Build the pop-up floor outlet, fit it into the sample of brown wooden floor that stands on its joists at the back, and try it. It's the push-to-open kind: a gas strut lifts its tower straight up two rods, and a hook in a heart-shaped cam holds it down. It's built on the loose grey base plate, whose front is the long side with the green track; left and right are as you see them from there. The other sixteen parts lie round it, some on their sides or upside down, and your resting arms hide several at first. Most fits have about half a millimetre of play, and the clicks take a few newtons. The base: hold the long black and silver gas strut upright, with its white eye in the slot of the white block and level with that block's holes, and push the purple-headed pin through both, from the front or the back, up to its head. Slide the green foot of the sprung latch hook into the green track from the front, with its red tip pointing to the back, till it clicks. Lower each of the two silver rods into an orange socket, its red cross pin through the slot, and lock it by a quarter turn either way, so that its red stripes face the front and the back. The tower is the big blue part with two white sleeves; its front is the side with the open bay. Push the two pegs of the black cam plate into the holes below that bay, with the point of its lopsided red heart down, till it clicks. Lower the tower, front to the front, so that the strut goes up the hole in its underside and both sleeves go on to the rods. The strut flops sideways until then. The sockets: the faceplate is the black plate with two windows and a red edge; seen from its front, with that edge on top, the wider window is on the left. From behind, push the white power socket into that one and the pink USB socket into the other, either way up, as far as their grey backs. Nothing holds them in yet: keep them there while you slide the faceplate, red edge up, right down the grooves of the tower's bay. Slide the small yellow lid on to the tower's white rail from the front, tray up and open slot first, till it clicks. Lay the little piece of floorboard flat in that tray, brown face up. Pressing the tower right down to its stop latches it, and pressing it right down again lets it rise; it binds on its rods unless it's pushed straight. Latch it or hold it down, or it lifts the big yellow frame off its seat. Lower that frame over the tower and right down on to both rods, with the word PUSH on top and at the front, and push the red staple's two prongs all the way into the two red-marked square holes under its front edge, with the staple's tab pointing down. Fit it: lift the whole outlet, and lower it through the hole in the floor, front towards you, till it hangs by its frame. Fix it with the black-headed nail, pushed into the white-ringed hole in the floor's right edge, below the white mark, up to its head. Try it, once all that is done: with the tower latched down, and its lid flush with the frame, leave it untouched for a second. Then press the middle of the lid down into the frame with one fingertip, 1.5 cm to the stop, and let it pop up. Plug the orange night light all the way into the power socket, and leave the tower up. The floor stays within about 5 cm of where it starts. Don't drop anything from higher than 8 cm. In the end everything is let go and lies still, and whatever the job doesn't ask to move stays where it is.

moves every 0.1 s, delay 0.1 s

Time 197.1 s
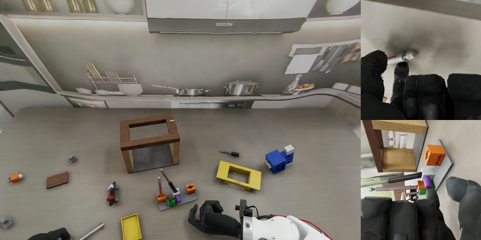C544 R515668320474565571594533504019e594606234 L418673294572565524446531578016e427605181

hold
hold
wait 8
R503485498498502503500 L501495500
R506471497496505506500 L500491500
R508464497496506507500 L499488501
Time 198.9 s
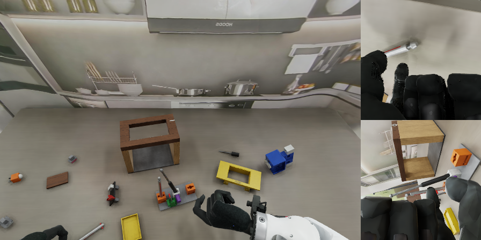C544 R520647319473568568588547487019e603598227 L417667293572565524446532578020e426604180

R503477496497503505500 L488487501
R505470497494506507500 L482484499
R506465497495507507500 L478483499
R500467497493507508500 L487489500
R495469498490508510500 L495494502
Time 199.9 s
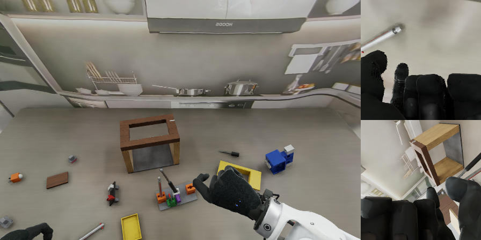C544 R515622317467580550562558447019e607593222 L410661292572565524446531578020e423602179

R475490498485506509500 L500498501
R470496496484505509500
R466499496484504508500
R464504494485502507500
R464506493487501506500
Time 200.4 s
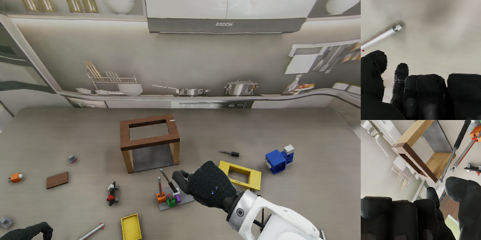C544 R501622316459587529548547426019e597604224 L410661293572565524446530578020e423602179

R473507494489501504500
R473508494490500504500
R469511494488500504500
R468513492488500503500
R469513492489499502500
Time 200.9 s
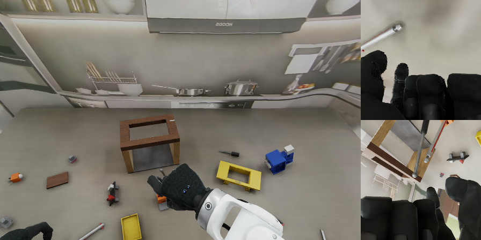C544 R486627313453588511544533417019e585613227 L410661293572565524446530578020e423602179

R468515491489499502500
R467515492490499502500
R478510494493499501500
R479511494493499501500
R474515493491499501500
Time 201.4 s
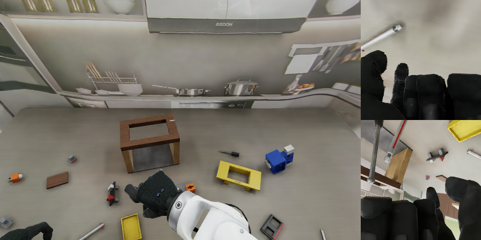C544 R472633309451587496544521413019e573618231 L410661293572565524446530578020e423602179

R468517491490498502500e478506510
R479511495494498501500e487503508
R481513496495498500500
R475518496494498500500
R470522494492498500500
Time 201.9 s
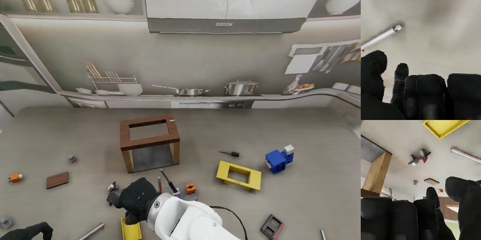C544 R458642306450584481547509412019e562621234 L410661293572565524446530578020e423602179

R481515496495499500500
R481515497496498500500
R476520497494498500500
R471523495493497500500
R482515497496498499500
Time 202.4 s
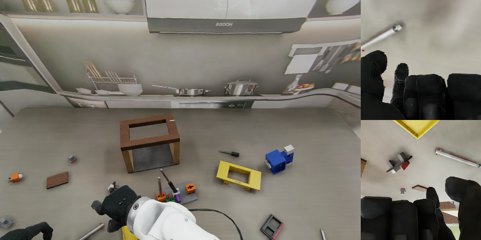C544 R447651304450582472550501413019e553621237 L410661293572565524446530578021e423602179

R482516498496498499500
R476520497495498500500
R473522495494498500500
R482516497495498500500
R485513498496498500500
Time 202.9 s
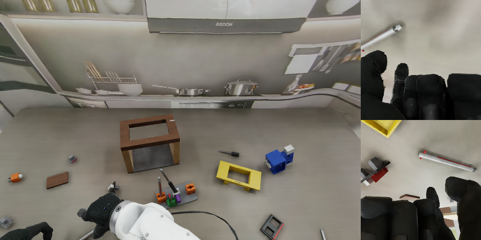C544 R436659302451579464552493415019e543621241 L410661293572565524446530578021e423602179

R486512499497499499500
R486511498497499499500
R488509498
R491507498498499500500
R493506498
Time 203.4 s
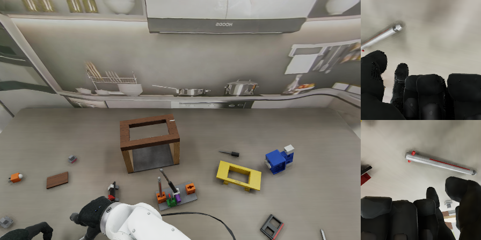C544 R430664302452578459553489416019e537619243 L410661293572565524446530578021e423602179

R494505500
R494505499499499500500
R494505499498499500500
R494504499
R496502500
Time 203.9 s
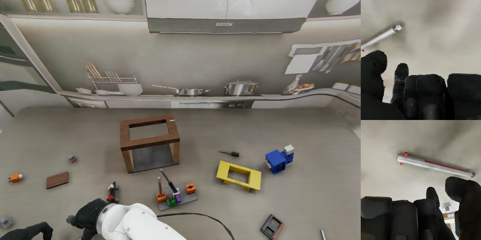C544 R427666301452577457554487417019e535619244 L410661293572565524446530578021e423602179

R498501500
hold
hold
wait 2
R501506501
R502512502499501500500
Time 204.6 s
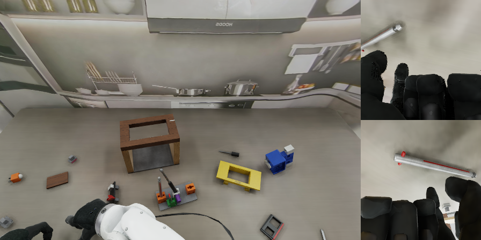C544 R427667302452577457554488417019e534618245 L410661293572565524446530578021e423602179

R502511501
R501508501
R501507502
R501508501
R501508501
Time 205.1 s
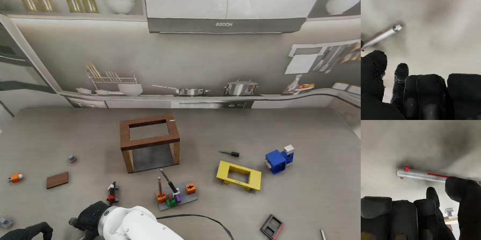C544 R428672302452576457554487417019e533618245 L410661293572565524446530578021e423602179

R500507501
R501508500
R501506500
R502506499e502499505
R503505499e503499505
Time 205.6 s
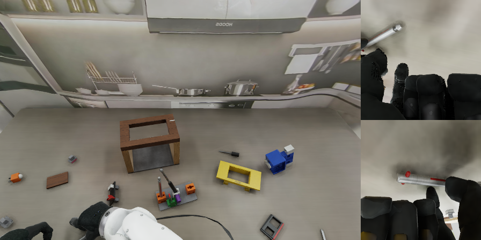C544 R427673303451576457553487416019e532617246 L410661293572565524446530578021e423602179

R503506499
R503506499
R504505499
R504505498
R504505498
R504505499
R503505499
R503505499
R503505499
R503505499
R503505499
R503503499499500498493
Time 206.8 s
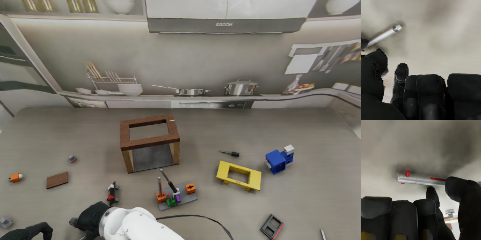C544 R427673303451576457554488417019e533617247 L410661293572565524446530578021e423602179

R503501499499500498493
R503501499500500499491
R502501500500500500493
R500500500500500500495
R500500500500500500495
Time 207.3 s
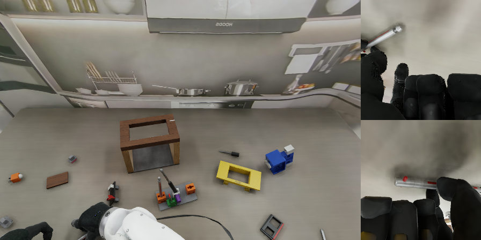C544 R427674302452576457554486417007e534617247 L410661293572565524446530578021e422601179

R500500500500500500495
R502495500 L486496496
R505491500 L472492492
R504487500 L463492489
R500488501 L477496493
R504484502500502503495 L499490500502503497500
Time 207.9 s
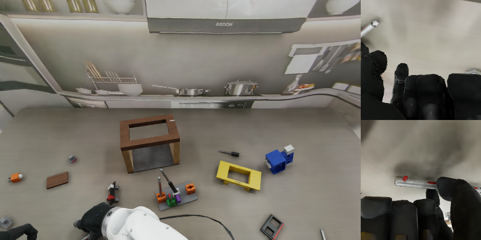C544 R430672301454577456554485417007e537619245 L399657290572565525446530578021e420600178

R512480503500503503495 L516482505506506492500
R517482505500504506495 L523484508506505493500
R519487506500505508495 L529489510505504494500
R522492506499506507495 L536491511505505494500
R511492504500504505495 L522495507503503496500
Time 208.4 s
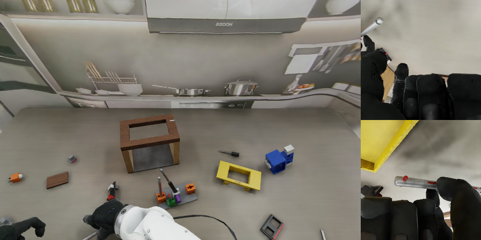C544 R440668303445572458549487414007e545621241 L412651294581554523457528585021e420600178

R511492505500504505495 L522495507503503496500
R516491506500505507495 L529493509504503495500
R522492508500506507495 L536490512505504494500
R512493505500503505495 L521494508503503496500
R512492505500504505495 L521494508503503496500
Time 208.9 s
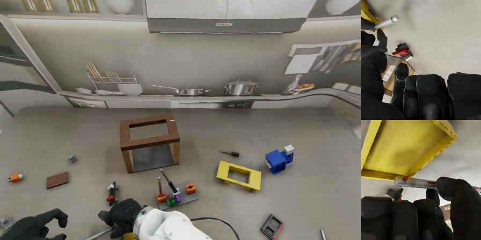C544 R448667304437568462543490410007e552622236 L424647297586546522463526589021e422602180

R517491506500505507495 L529493509504503495500
R522493507499506507495 L536491511505504494500
R512493505500504504495 L522494507503503497500
R512492505500504505495 L521494508503503497500
R517491506500505507495 L529492510504503495500
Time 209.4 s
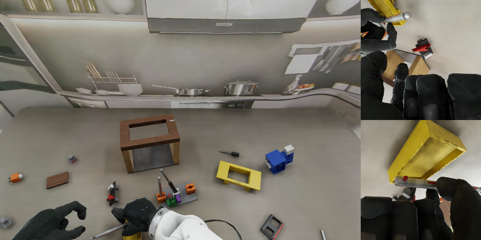C544 R456664306428561466537492408007e557622231 L436644301590539520470523592021e425605182

R523493507500506507495 L536490511505504494500
R513493505500504505495 L522494507503503496500e500504505
R513493505500504504495 L521494508503503496500e500505506
R517491506500505506495 L528493510504503495500
R522492507500506507495 L535491511504504494500
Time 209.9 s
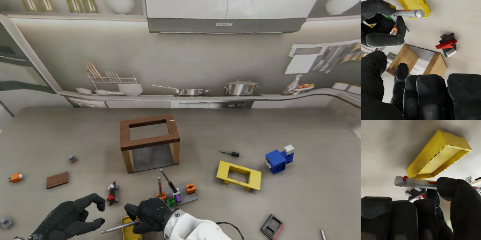C544 R465663308421554471530493405007e562622227 L450641306594530517477519595021e427608185

R513494505500504505495 L522495507502503496500
R513494505500504505495 L521498507503502497500
R516491506500505506495e511498496 L525501507503503496500
R519493507500505505495e511497495 L528500507503503495500
R514493505501503504495 L521500506503502497500
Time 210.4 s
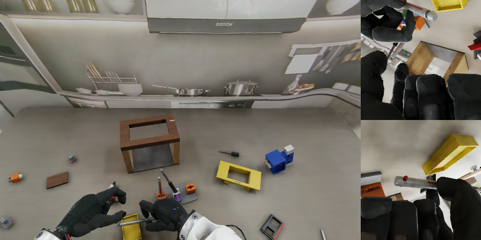C544 R474662310415547477523493403007e567621223 L463639309597522514483515597021e430611188

R512493505500503505495 L514504503
R511493505500504504495 L508508501
R510494505501504503495 L506509500
R508493504501503504495 L505507500
R507494504500502503495 L504507500
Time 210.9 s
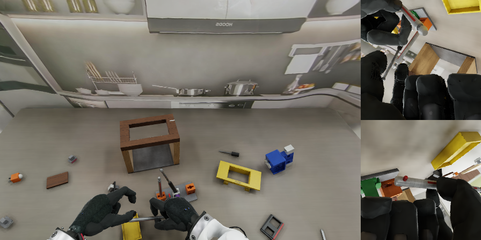C544 R480661311411542481519494402007e569620221 L467642310597521513484514598021e432613190

R507495504500502503495 L504506500
R506494504501502503495 L504506500
R507494504501502503495 L504506500
R504495504 L503504500
R501495504 L502501500
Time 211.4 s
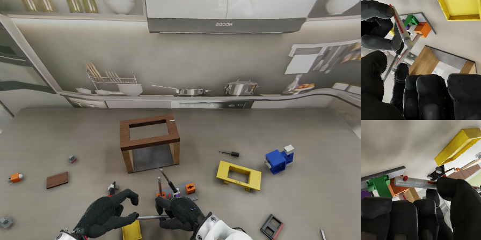C544 R483661311410539482517494402007e570620219 L468645310597521513484514598021e433613190

R499495503
R499494503
R499494503
R499495503
R499496502
R499497501
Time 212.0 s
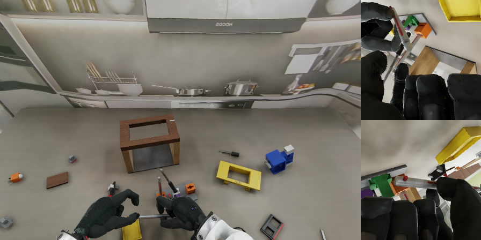C544 R483660312409539483516494402007e570619219 L468645310597521513484514598021e433613190

R500498501
hold
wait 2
L503507499503502501500
L505512497506504502500
L503511498504503501500
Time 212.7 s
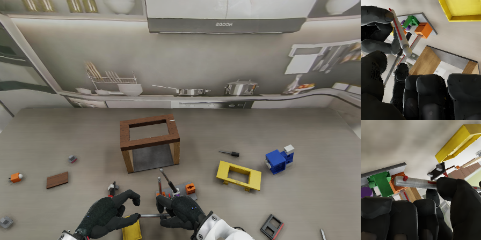C544 R483660312409539483516494401007e570620219 L470647309597521511487509599021e433613191

L502509499502502501500
L503508499
L503508499501501500500
L503507499
L503507499
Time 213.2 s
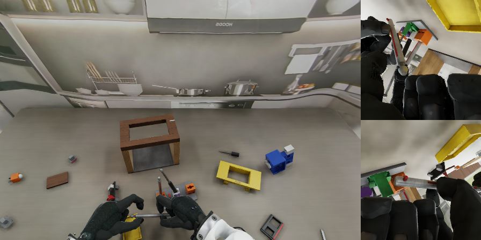C544 R483660312409539483516494401007e570620219 L471651309597522510489506599021e433614193

L503506500
L503506500
L501504500
hold
hold
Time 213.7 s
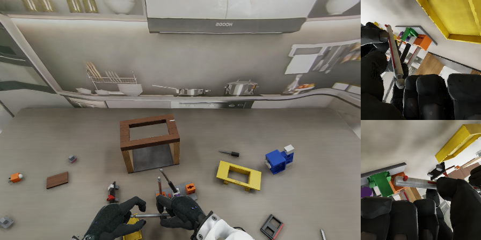C544 R483660312409539483516494401007e570620219 L472653308597522510489507599021e433615193

hold
L500499500501500501479
L500499500501500501478
hold
hold
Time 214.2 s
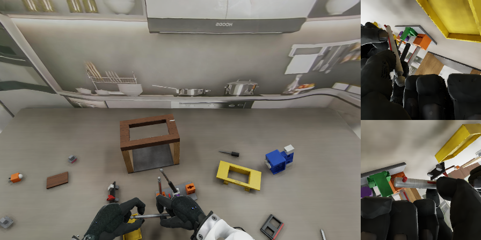C544 R483660312409538483516495401006e570620219 L472653309597522510489506599007e433615193

hold
hold
hold
hold
hold
R500500500500500500514
R500500500500500500513
R500500500500500500507
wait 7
R504493501
R509485502
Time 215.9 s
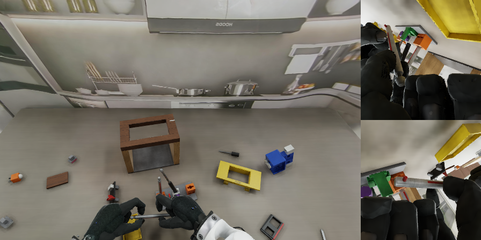C544 R483659312409538483516494402015e571619219 L472653308597522510489506599007e433615193

R513481503
R512482503
R507490501
R503497500
hold
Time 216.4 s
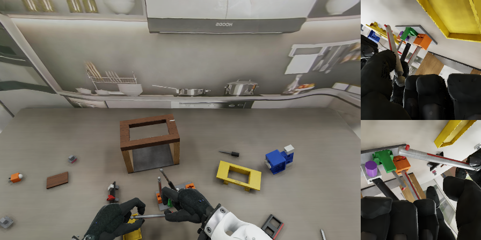C544 R487652313409538483516495401015e576617217 L472653308597522510489506599007e433615193

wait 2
R511493492
R521485484499500500500
R525482482498501499500
R525481482
R528482486499500500500
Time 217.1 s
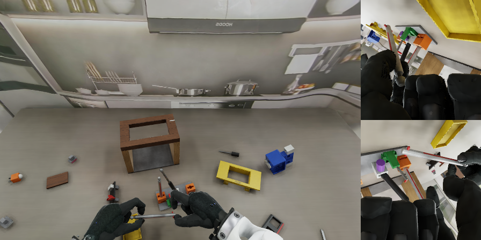C544 R497645307409538483515493401015e583613212 L472653308597522510489506599007e433615193

R531485491498500500500
R531490500498500499500 L502486502502505504496
R530493505498500499500 L505471504504510508496
R522495506 L504470505505509507496
R521498509499500499500 L505470505505509508496
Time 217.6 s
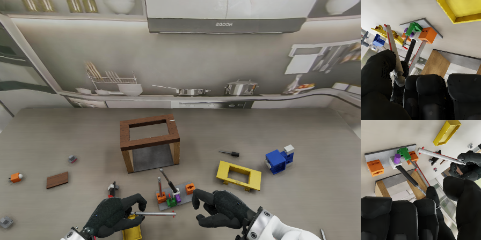C544 R512640307409537481515489402015e593606209 L474645309595532500500501600007e429615196

R525500513498500499500 L507468505505512510496
R521500513 L505472506505508507496
R520502516499501499500 L508476507505509507496
R523504521498500500500 L514475508505512510496
R525507529498501499500 L517470514507514512496
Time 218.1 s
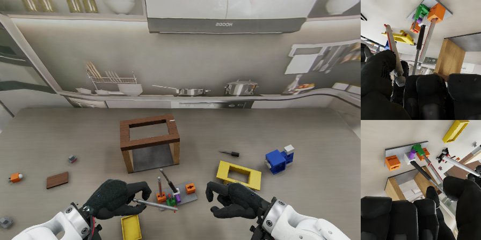C544 R522641313409537480515485402015e595605214 L478634312588546487517496598007e422617204

R522508531498501499500 L519472515507515512496
R516510531498500499500 L520475516508515512496
R512513532498500499500 L521476517508514511496
R504516532498501500500 L523479518507514511496
R499518532 L524482518507514512496
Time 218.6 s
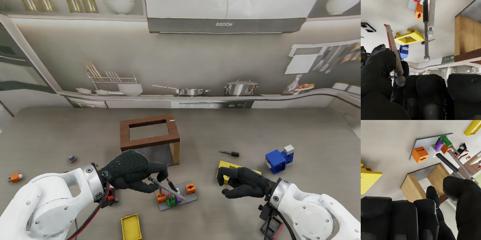C544 R530646329410538480514481403015e592608227 L488623319570565472543493590007e416619226

R491519529498500500500 L524484519507514512496
R487519529 L524486519507514512496e499490556
R484519528498500500500 L523489519507514512496e501487555
R485520527 L522492518507515512496
R490511516 L522495517506514511496
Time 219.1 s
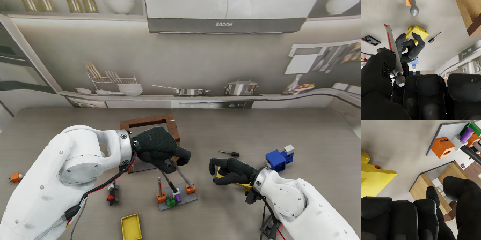C544 R524656344410537479513479403015e584612240 L499619327545582465566496575007e417614252

R496503505 L522496516506514511496
L521502514506514512496e506477542
L519505514507514512496e504474540
L514514513507514513496
L512520511506513512496
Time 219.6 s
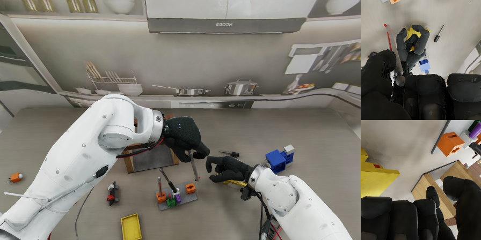C544 R524657345410537479513478403015e581612243 L508622334517593467583504556007e421605271

L511519506504511509496e504481521
L508517503503508507496e497481518
L501518505503506508496
L501517504502506506496
L503510501501504503496e497487510
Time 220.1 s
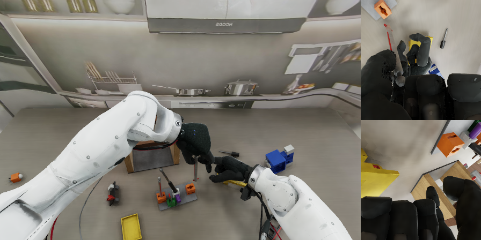C544 R523657345410537479513478403015e581612243 L512631336500596472589513543007e423598279

L500507499501502502496e490485509
L493508501502502503496
L493509501
L495508499500501501496
L495508499e489485507
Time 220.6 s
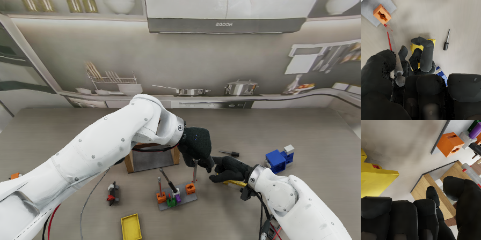C544 R523657345410537479513478403015e581612243 L511634336497596473590514540007e421594282

L495509498500501502496e487482509
L491508502501501504496
L496503501
hold
hold
